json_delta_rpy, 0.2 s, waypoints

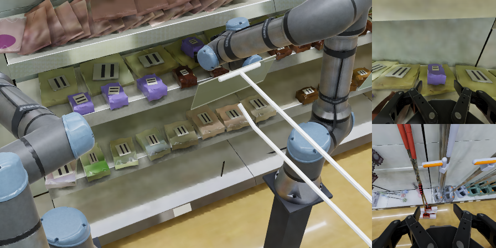R 379 -426 328, 49 -1 -87, -2 -100 0, 87. L -601 315 73, -93 -12 -34, -13 99 1, 88. Camera 716 -355 1080, -66 30 -69, 41 91 0

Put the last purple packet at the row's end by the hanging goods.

{"left": {"position": {"x": -11.1, "y": -2.0, "z": -2.8}, "rotation": {"roll": -0.1, "pitch": -0.1, "yaw": 0.0}}}
